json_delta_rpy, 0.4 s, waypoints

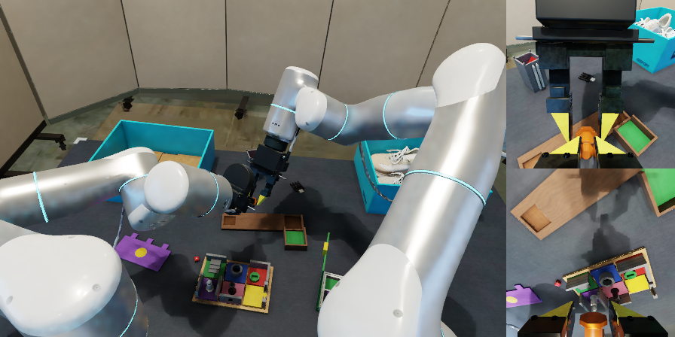R 705 19 183, -50 28 -82, -51 -86 1, 31. L 681 34 202, 64 -38 -67, -51 -86 0, 12. Camera 15 -3 911, 75 3 -66, 7 -100 4

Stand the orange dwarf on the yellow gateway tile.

{"right": {"position": {"x": 23.4, "y": -12.2, "z": 17.1}, "rotation": {"roll": 0.4, "pitch": -2.1, "yaw": 1.9}}, "left": {"position": {"x": 0.1, "y": 0.5, "z": -0.1}, "rotation": {"roll": 0.0, "pitch": 0.0, "yaw": 0.1}, "grip": 0.06}}
